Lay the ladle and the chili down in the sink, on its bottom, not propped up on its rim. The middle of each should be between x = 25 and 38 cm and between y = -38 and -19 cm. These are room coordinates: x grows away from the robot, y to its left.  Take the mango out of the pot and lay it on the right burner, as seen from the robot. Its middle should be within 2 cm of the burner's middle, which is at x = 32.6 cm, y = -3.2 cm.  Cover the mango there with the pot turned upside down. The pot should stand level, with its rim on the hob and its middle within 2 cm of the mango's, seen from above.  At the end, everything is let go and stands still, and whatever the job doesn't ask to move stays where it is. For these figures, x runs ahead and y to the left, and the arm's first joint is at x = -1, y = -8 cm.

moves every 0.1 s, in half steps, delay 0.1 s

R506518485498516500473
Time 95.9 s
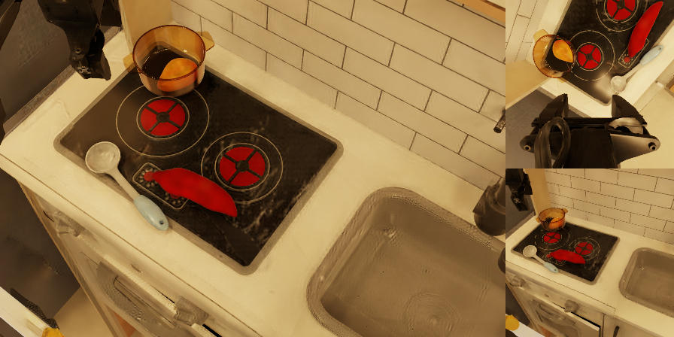C559 R469620354497599515492514401051

R504532473498530500473
R507552454492546501483
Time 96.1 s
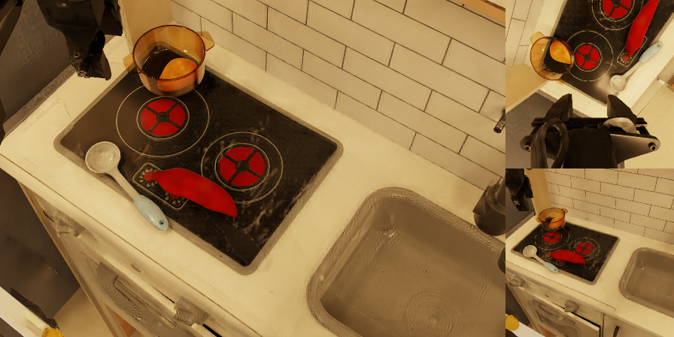C559 R469624351498599513481513403027

R509564442488558502500
R510576436486560500500
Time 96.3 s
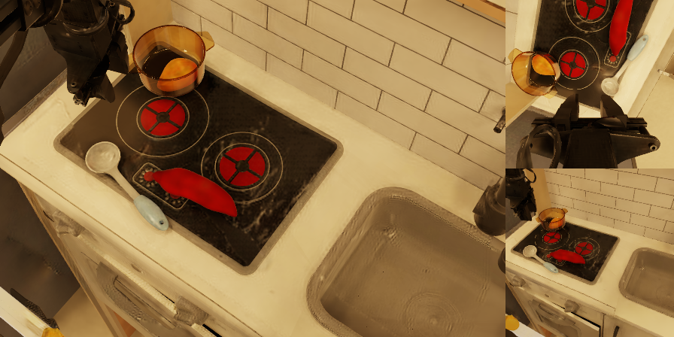C559 R470628347499599511465510407025

R508582434482560501500
R506570444484550502500
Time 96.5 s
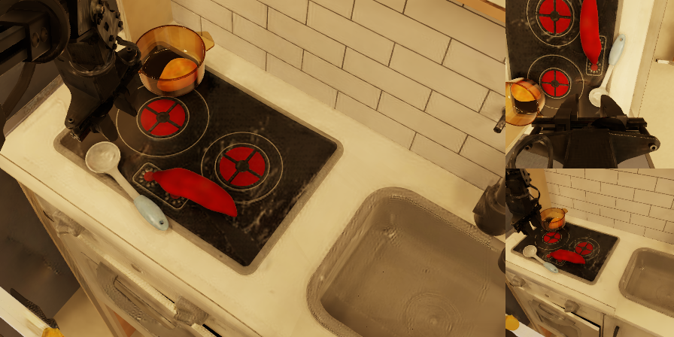C559 R471637339501600505439505421025

R503556455488538504500
R502530475494518503500
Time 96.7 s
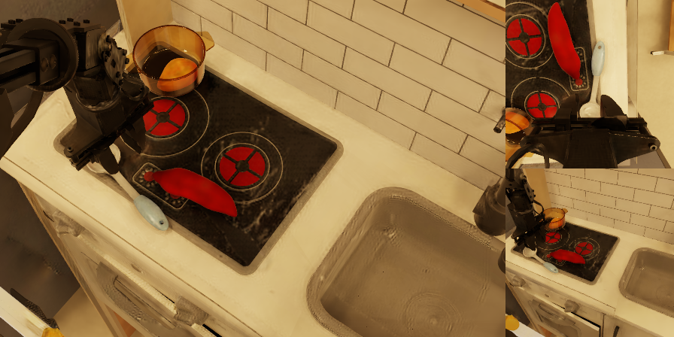C559 R472643335500600502428501430025

R500510490
R495498505
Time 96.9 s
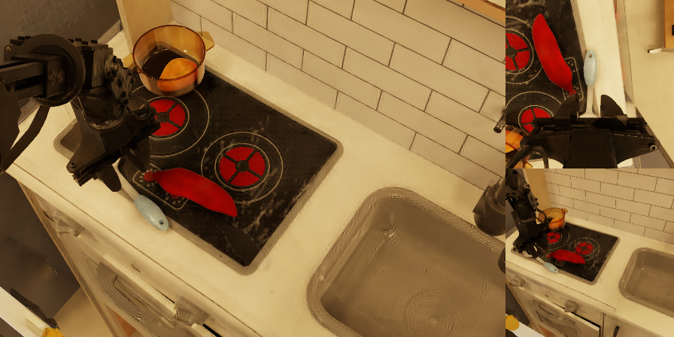C559 R472644333500600500427500432025

R491494507502496500500
R493494507
R494496503
R494496503
R494498503
R494498503
R494498503
R494498503
R494498503
R496496503
R494498501
R496498503
R496498503
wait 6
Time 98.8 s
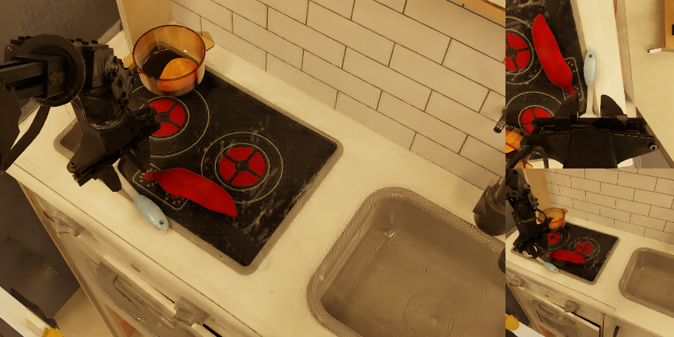C559 R472644333500600500427500432025

hold
hold
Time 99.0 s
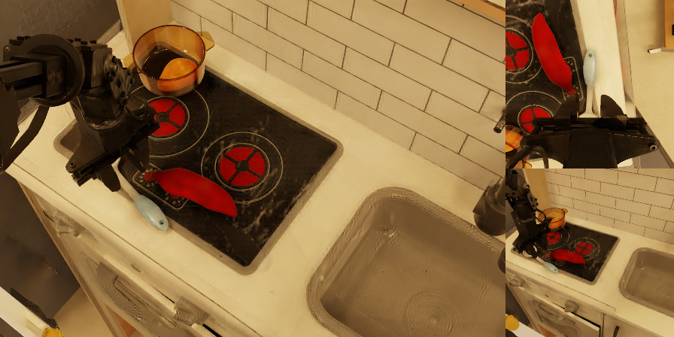C559 R472644334500600500427500431025

hold
R500532498
R499564494496500503500
R499564492494500503500
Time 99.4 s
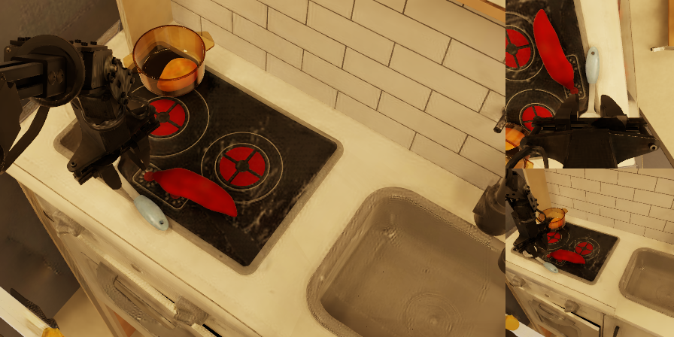C559 R471648335500600503427502432025

R500550488494500501500
R501524492498498500475
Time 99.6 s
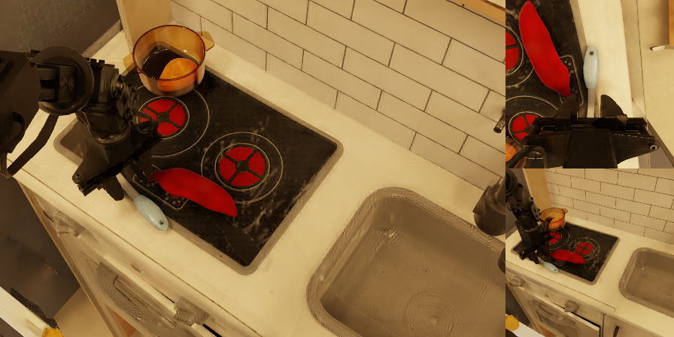C559 R471653335499600501426501432025

R501512494498498500475
R501504496498498500488
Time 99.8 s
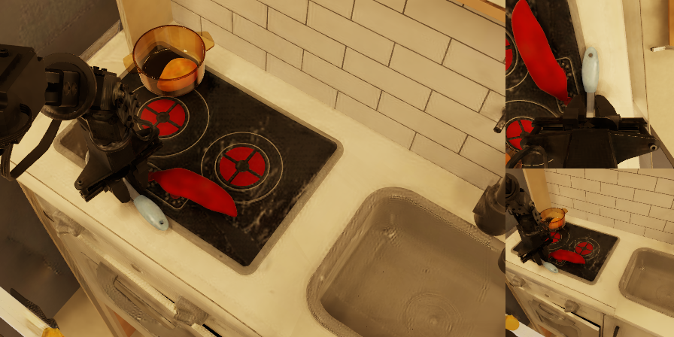C559 R471654334499600501427500432008

R502504498498500500493
R502504498498500500493
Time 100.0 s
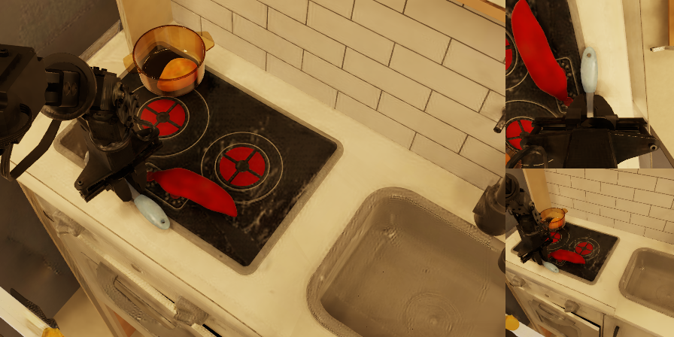C559 R471654334499600501427500432008

R501504496498498500493
R504482501500498500493
R505460507502500498493
R500476502
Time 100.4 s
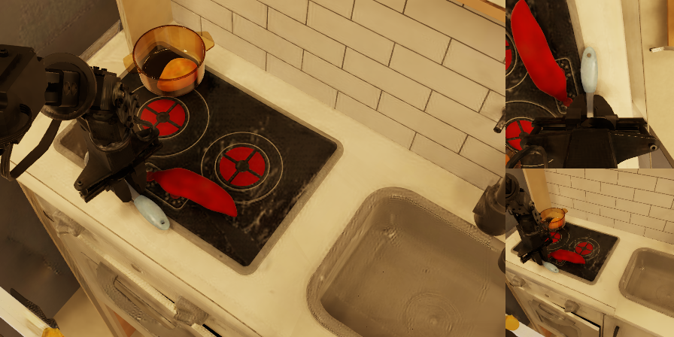C559 R471652333499600499427498432008

R498496502504498499493
R498508498
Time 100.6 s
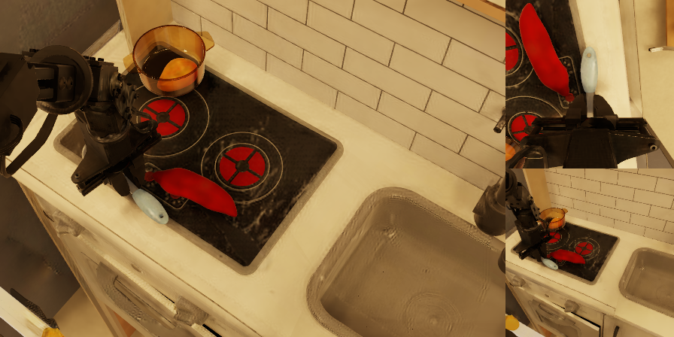C559 R471651334499600500427500432008

R500504498
hold
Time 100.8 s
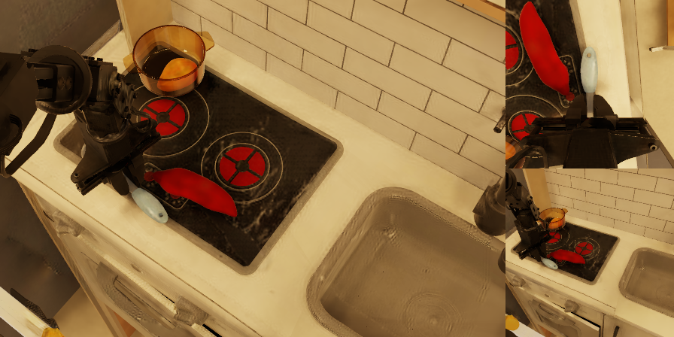C559 R471651334499600501427500432008

hold
R510480500500498498493
R520460499502496498493
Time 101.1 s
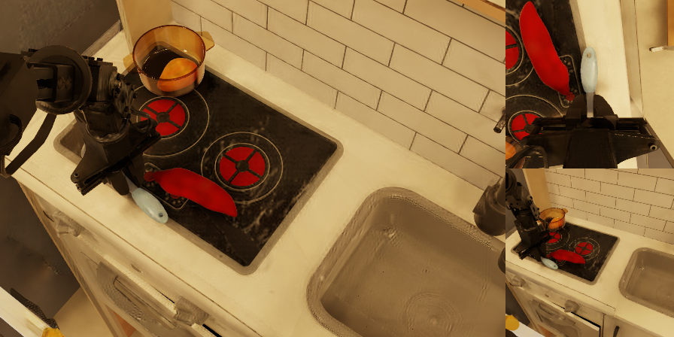C559 R471650334499600500427500432008

R545462479500494498493
R569472461498494498493
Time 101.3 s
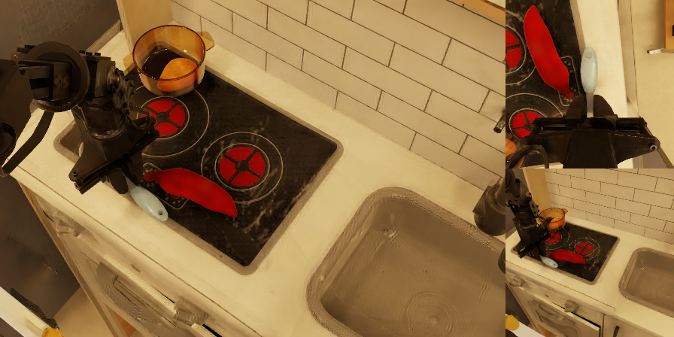C559 R473646334500600501431501428008

R602490450498496498493
R619504447500498500493
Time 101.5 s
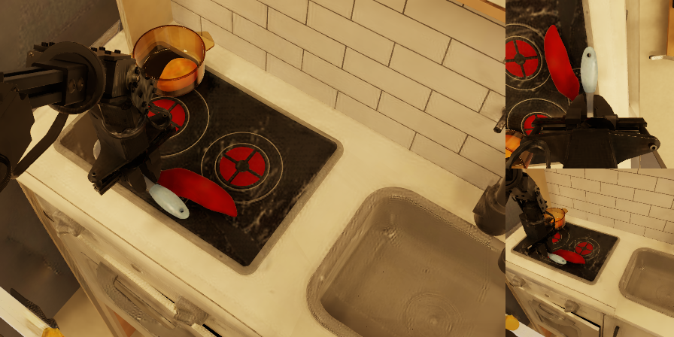C559 R481645330500600500434500425008

R632508449502502500493
R636508451502504498493
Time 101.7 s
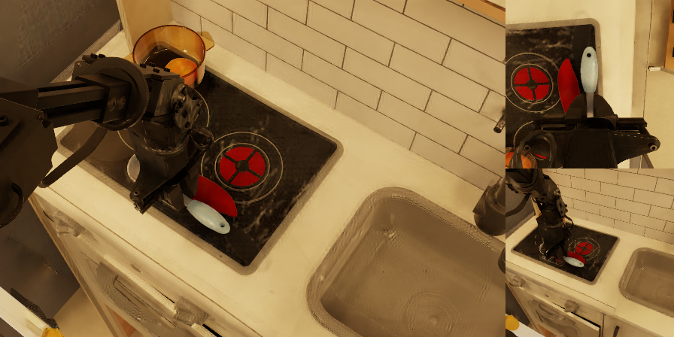C559 R489645326500600500437500422008

R633510443500502500493
R628512436498500502493
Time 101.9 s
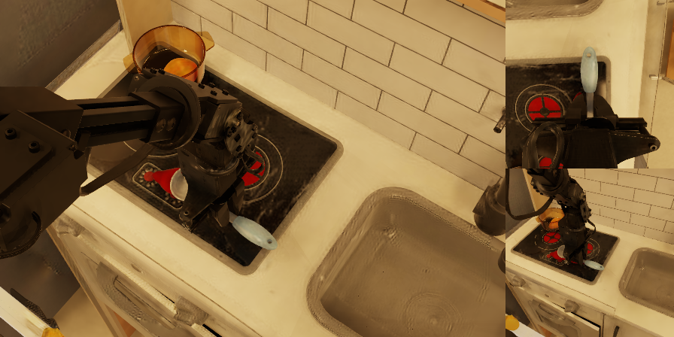C559 R503646321501600501441501419008

R627512432496502503493
R623514432498504502493
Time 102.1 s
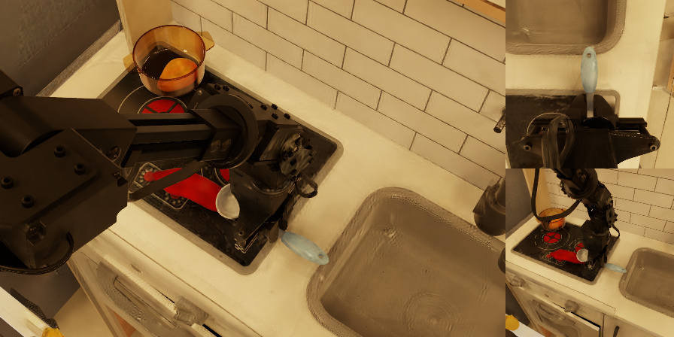C559 R515647316501600501443501418008

R623514430498502502493
R621516429498500502493
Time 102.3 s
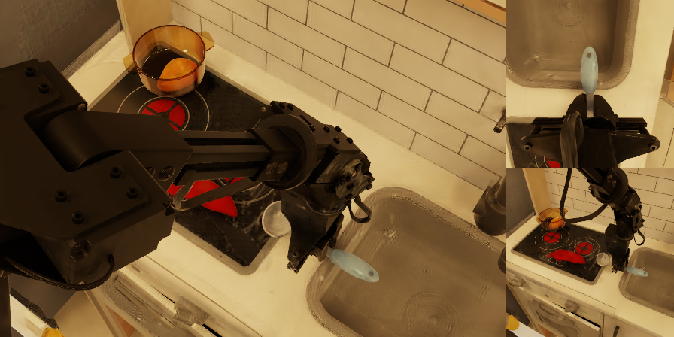C559 R526647312502600501446501416008

R606528437498500502493
R588542444
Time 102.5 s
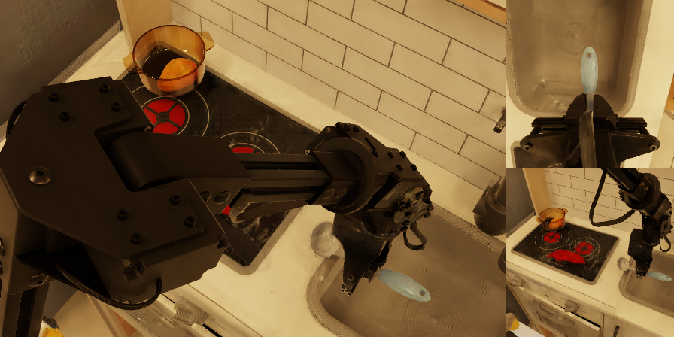C559 R537649307503600501447502415008

R555568461499504504493
R535588476500504502493
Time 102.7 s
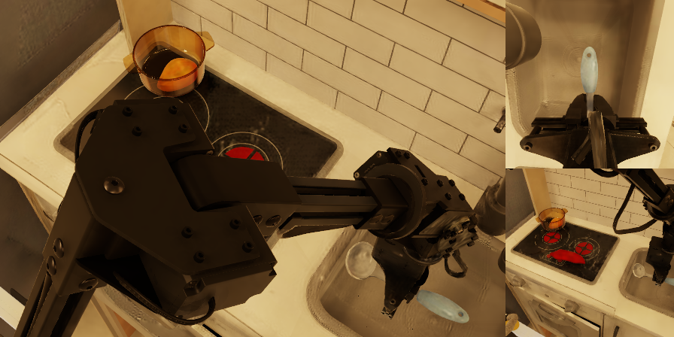C559 R544653303502600500446501416008

R514590488
R505582491
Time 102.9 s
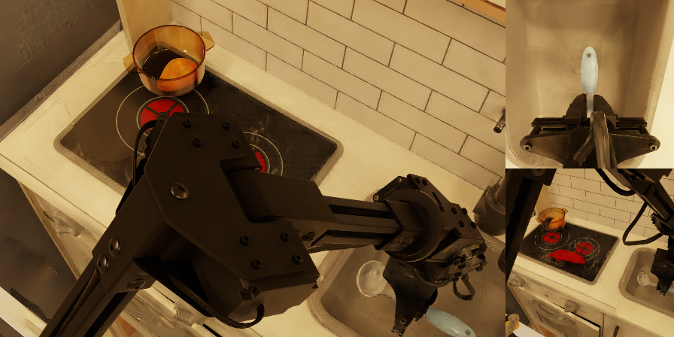C559 R545662303502600501446502416008

R501560492
R501540494
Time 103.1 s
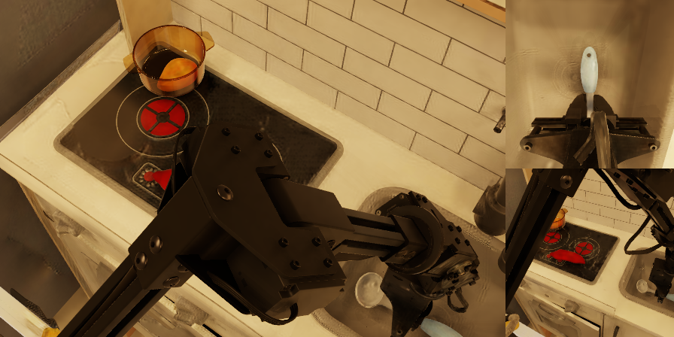C559 R545668303501600500446501416008

R501520494500500500514
R503508493500500500513
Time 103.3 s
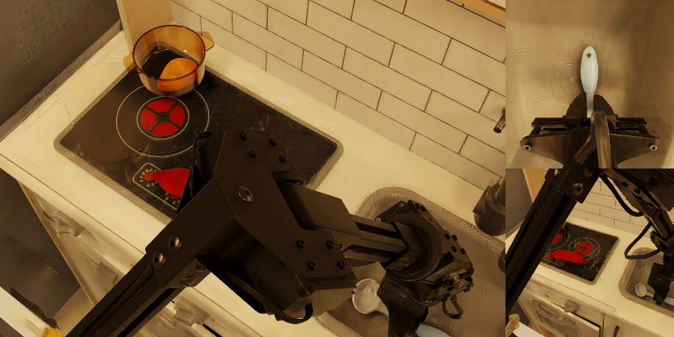C559 R545670303501600500446501416009

R503502495500500500510
R501502494
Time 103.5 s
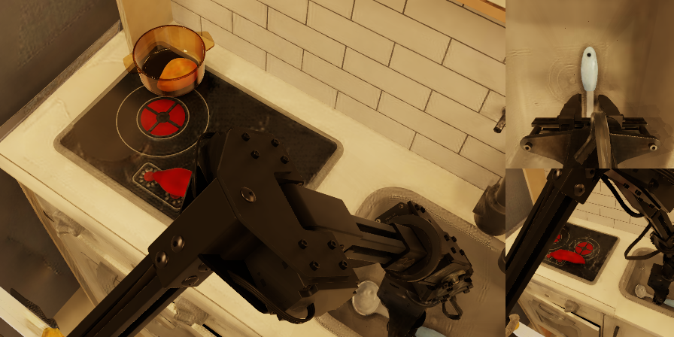C559 R545670303501600500446501416018

R501502494
R501504494
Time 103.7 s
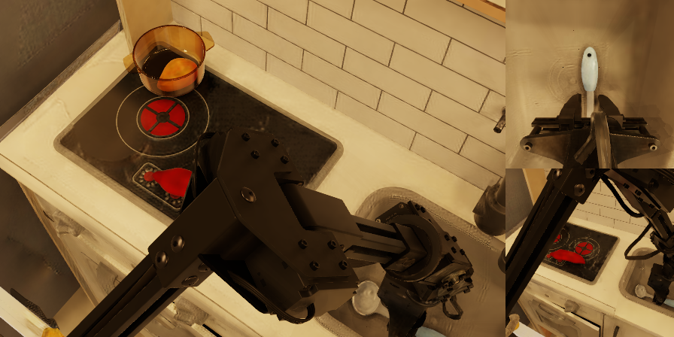C559 R545670303501600501446501416019

R497502494
R497500496
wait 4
R490474502500498502500
R481448505499498504500
R472418512500496502527
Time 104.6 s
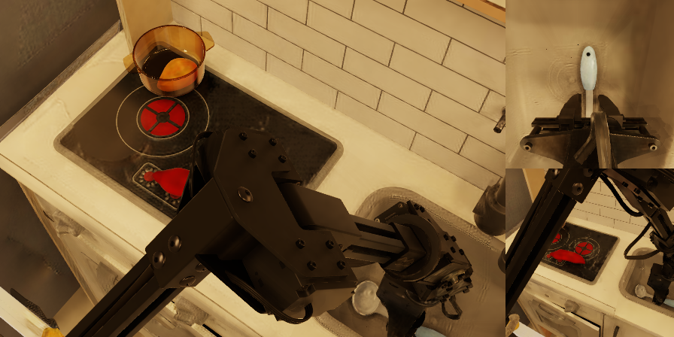C559 R544667302500600500446500416019

R471400519504496497527
R450410532506494497516
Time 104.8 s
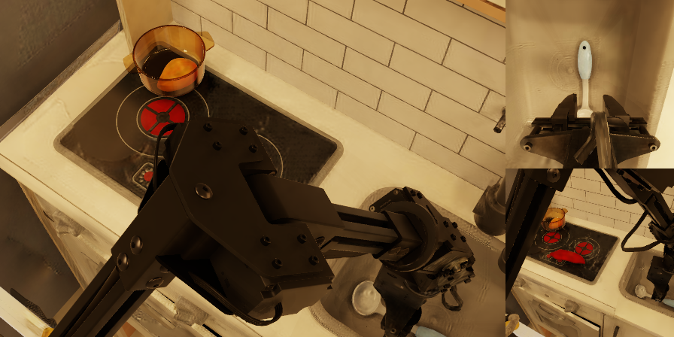C559 R541658303500600501447500415043

R434426543508494497500
R415450554507492495500
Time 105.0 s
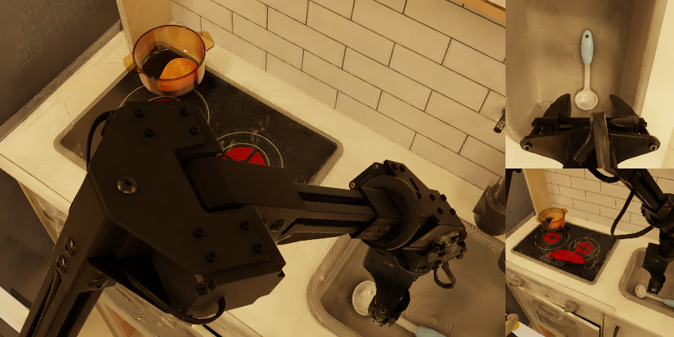C559 R536651306501600503448503415045

R406466561507490493500
R397474565505488495500
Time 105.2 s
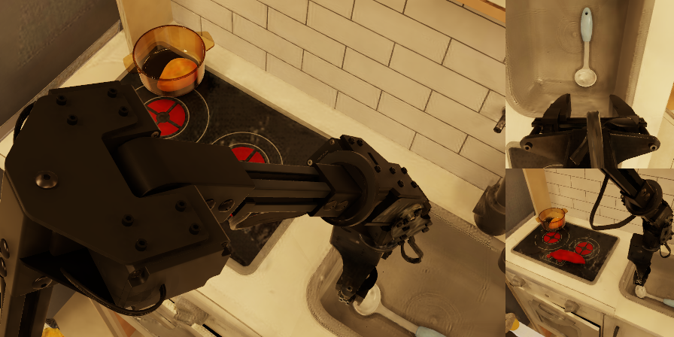C559 R527648311502600505449505414045

R390476563506488497500
R390480562505486495500
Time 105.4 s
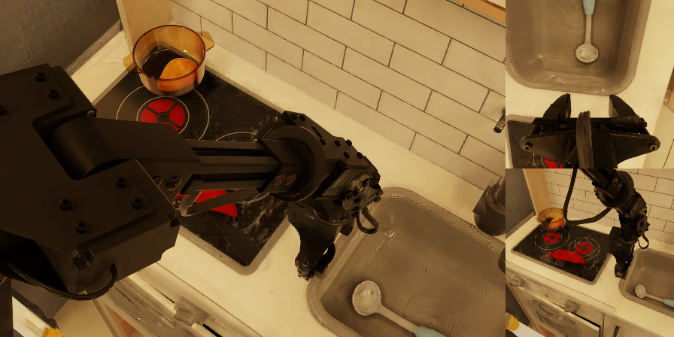C559 R518646316503600506451506413045

R392478561505484493500
R392478561505482495500
